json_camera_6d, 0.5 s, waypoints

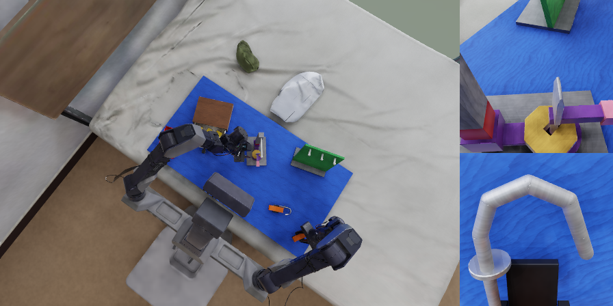R 332 398 1090, -41 34 85, 45 88 -14, 37. L 92 -8 1106, 62 14 77, -4 99 -15, 55. Camera 1204, -1 -16 -99
{"right": {"position": [0.332, 0.398, 1.090], "rotation": [0.792, -0.328, 0.515, 0.453, 0.881, -0.136], "gripper": 0.037}, "left": {"position": [0.092, -0.008, 1.106], "rotation": [0.780, -0.062, -0.622, -0.039, 0.988, -0.147], "gripper": 0.055}}

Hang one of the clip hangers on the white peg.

{"right": {"position": [0.340, 0.391, 1.061], "rotation": [0.812, -0.336, 0.478, 0.450, 0.882, -0.143], "gripper": 0.000}, "left": {"position": [0.089, -0.007, 1.108], "rotation": [0.800, -0.070, -0.596, -0.034, 0.986, -0.162], "gripper": 0.055}}
